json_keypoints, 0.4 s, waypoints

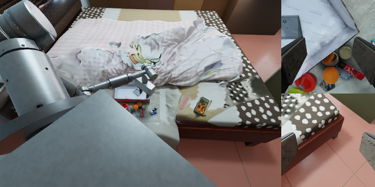R 729 -409 272, 74 -1 -68, -1 -100 0, 78. L 539 432 94, 6 6 -100, -2 -100 -6, 58. Base. Head 42 53. Camera 68 41 914, 45 41 -80, 67 -74 0
{"right": {"points": [640.6, -407.9, 353.1, 729.5, -359.7, 272.0, 728.3, -457.6, 271.6]}, "left": {"points": [532.2, 425.8, 213.3, 538.5, 393.5, 91.5, 540.2, 471.5, 95.9]}, "base": [0.0, 0.0, 0.000], "head": [0.729, 0.924]}

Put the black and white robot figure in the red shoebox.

{"right": {"points": [640.7, -407.8, 353.2, 729.5, -359.9, 271.9, 728.1, -457.7, 271.6]}, "left": {"points": [543.8, 313.5, 215.0, 542.1, 286.0, 94.9, 547.7, 341.6, 95.1]}, "base": [-0.1, 0.0, 0.000]}
